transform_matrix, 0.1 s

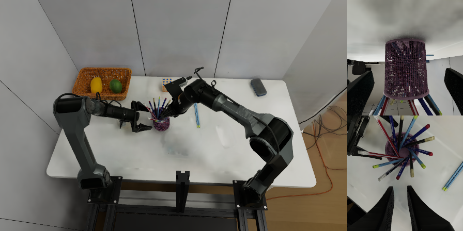R 274 20 202, 21 36 -91, 65 -75 -14, 19. L 322 145 66, 13 -84 -53, 99 17 -2, 100. Camera -191 -8 916, 53 3 -85, 3 -100 -1
right matrix: 0.733 0.648 0.209 0.274 0.560 -0.748 0.356 0.020 0.387 -0.144 -0.911 0.202; gripper: 0.019
left matrix: -0.106 0.986 0.132 0.322 0.520 0.168 -0.838 0.145 -0.848 -0.020 -0.530 0.066; gripper: 0.100

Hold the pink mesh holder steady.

right matrix: 0.890 0.422 0.173 0.311 0.301 -0.828 0.473 0.003 0.343 -0.368 -0.864 0.184; gripper: 0.018
left matrix: -0.101 0.986 0.135 0.323 0.498 0.168 -0.851 0.118 -0.861 -0.018 -0.508 0.056
